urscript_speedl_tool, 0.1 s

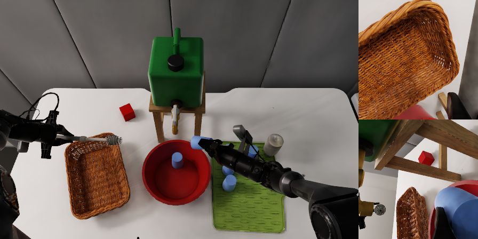R 67 716 361, -70 37 62, 48 88 1, 38. L -373 726 396, 39 88 28, 7 -33 94, 14. Camera 896, -2 84 54, 100 2 0

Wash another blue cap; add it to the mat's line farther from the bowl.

speedl(in_tool([0.100, 0.100, -0.048, -0.44, 0.40, -0.30]), a=5) # right
rq_move(255) # right
speedl(in_tool([0.000, 0.000, 0.000, 0.00, 0.00, 0.00]), a=5) # left
rq_move(255) # left
